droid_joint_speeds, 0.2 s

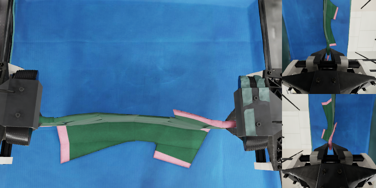R joints 27 -20 8 -11 82 25, -108 -169 337, 1 40 -92, 100 2 2, 11. L joints -25 -24 10 7 84 -23, -102 190 336, -2 -36 -93, -100 3 1, 11. Camera -156 13 792, 22 -3 -98, 1 -100 3

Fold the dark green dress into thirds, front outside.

[-1.12, -0.26, 0.63, 0.40, -0.44, -1.08, 1.00, 1.24, -0.28, 0.66, -0.44, -0.45, 1.22, 1.00]
